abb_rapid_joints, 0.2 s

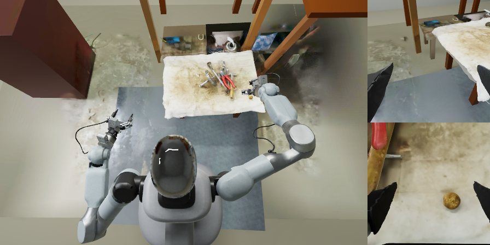R joints 52 29 -106 74 106 -36 -2, 632 -467 77, 49 5 -87, 12 -99 1, 87. L joints 103 -55 -71 -134 -47 27 17, 418 327 216, 92 -27 -28, -28 -96 -2, 92. Camera -17 -34 1269, 33 1 -94, 1 -100 -1
T_ROB_R: MoveAbsJ [51.9,29.0,-106.1,74.2,105.9,-35.8,-1.7], vmax, fine, tool0;
T_ROB_R: g_MoveTo 86.5;
T_ROB_L: MoveAbsJ [102.8,-55.1,-71.3,-134.1,-47.4,26.8,17.4], vmax, fine, tool0;
T_ROB_L: g_MoveTo 92.2;

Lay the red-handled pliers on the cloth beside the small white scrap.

T_ROB_R: MoveAbsJ [52.6,32.3,-106.1,73.4,104.2,-35.9,-3.7], vmax, fine, tool0;
T_ROB_R: g_MoveTo 87.8;
